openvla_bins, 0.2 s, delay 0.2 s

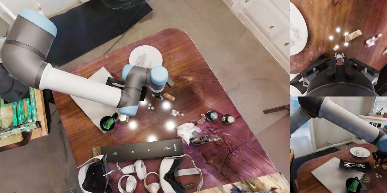R 57 -13 917, 0 27 96, 58 79 -22, 16. Camera 948, 0 -27 -96

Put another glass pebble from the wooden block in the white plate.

120 84 142 128 130 135 0
